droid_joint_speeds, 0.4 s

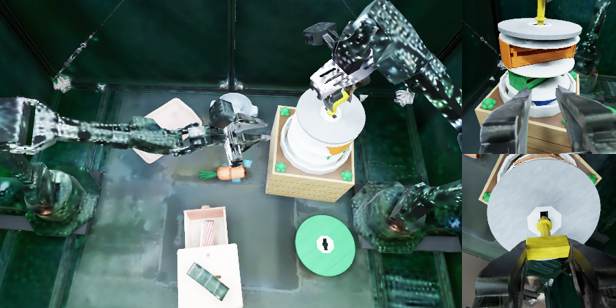R joints -35 -9 -16 1 115 22, 154 -232 372, -1 -2 -100, 57 -82 1, 42. L joints 13 10 21 -3 -30 -2, 123 -92 272, 22 -97 -5, -97 -22 7, 27. Camera -232 -27 927, 41 2 -91, 5 -100 1

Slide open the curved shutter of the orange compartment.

[-0.01, 0.01, -0.01, -0.01, 0.01, 0.00, 1.00, 0.00, 0.03, -0.05, 0.02, -0.05, 0.12, 0.57]
